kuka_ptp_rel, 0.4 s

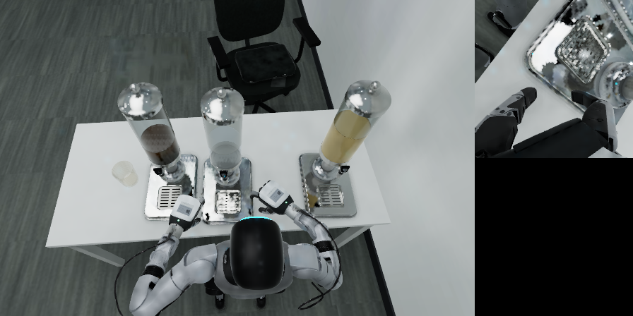R joints 10 -35 3 -15 -59 -38 4, 252 -37 94, 10 44 -89, 71 60 38, 45, tips 12 102 171, 8 168 178, -1 112 104, -22 117 102, -41 127 102. L joints 48 58 7 -27 49 -9 17, 223 184 90, 19 -36 -91, 91 -29 30, 53, tips 13 101 166, 19 175 178, 17 112 102, 38 117 97, 57 126 94. Camera -125 38 1145, 48 0 -87, -1 -100 0

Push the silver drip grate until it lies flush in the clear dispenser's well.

R: PTP_REL {A1 -10.89, A2 5.50, A3 6.65, A4 12.43, A5 -9.07, A6 0.11, A7 -7.08}
R: GRIP(16.3)
R: SET_thumb({thumb_x -0.1, thumb_y 10.3, thumb_z -3.2})
R: SET_index({index_x -0.9, index_y -12.3, index_z -2.9})
L: GRIP(59.7)
